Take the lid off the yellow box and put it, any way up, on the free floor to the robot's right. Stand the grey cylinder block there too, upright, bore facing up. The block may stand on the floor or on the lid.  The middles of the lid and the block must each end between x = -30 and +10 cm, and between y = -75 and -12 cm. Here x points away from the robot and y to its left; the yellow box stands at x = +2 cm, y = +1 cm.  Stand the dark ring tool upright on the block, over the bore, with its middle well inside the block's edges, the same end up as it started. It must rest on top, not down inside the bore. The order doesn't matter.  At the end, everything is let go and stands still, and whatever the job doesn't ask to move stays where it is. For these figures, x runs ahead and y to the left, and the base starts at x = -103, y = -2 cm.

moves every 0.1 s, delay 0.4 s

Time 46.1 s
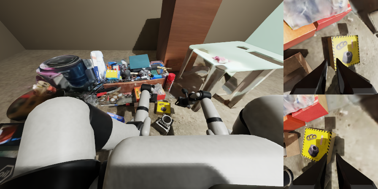C546 R574657370466584542593537502019e584600273 L529657378544584531589464471019e493595286

R513499502501502496500 L498502500
R513500502500501496500
R513499503501501496500 L499502500
R512499502501502496500
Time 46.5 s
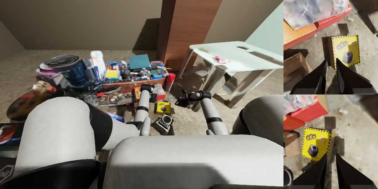C546 R574658370466584541593537502019e584600272 L528657378544584531589465471019e493595286

R512499502500502496500
R517496498502500495500 L495501493500502502540
R523493493503498494500 L491501486500503504540
R529489486504496494500 L485501477500505506540
R534488481505496493500 L481505467498507507538
R533489482505497493500 L482506469498506506527
R531489482505496493500 L482505470498506506512
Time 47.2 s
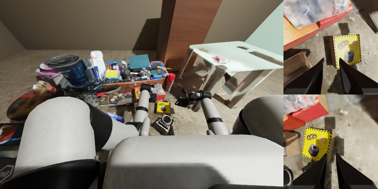C546 R574657370466584542593537503019e584600272 L527656378542585531589466471033e492596286

R530487481505495494500 L483503468498507506500
R531486483505495493500 L482504470499507505500
R531487482505495493500 L480505469499506506500
R529486481506494493500 L481504466498507507500
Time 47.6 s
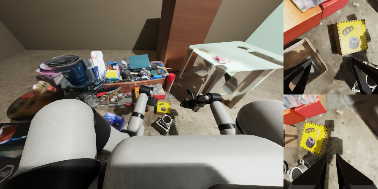C546 R582652362465582545594533512019e593598262 L520655367535589528590476463089e484602278

R530488482505495493500 L484503468498507506500
R527488482505495493500 L482503469498507506500
R527486481506494494500 L481503467498507507500
R526487482505494494500 L476503471499506509500
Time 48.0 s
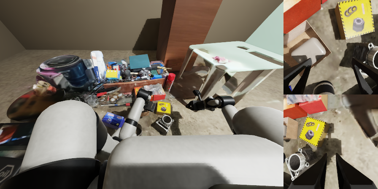C546 R590646355464580548593529522019e601595252 L513655355529593524588484455089e473605272

R522491483504495494500 L478500478501505508500
R518491487504496494500 L483500480500505506500
R517492489504496495500 L487502481499505505500
R515493492503497495500 L488501486500503504500
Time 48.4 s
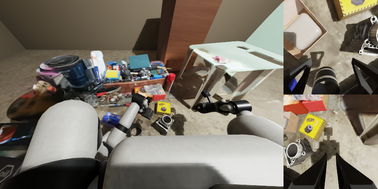C546 R599640347463578551592523531019e606591241 L507656342524595519584489447089e460605267

R514494494502498495500 L491500490501503503500
R511494498502498495500 L495501492500502502500
R511494500503498495500 L496502492499502502500
R511494500503498495500 L496500494
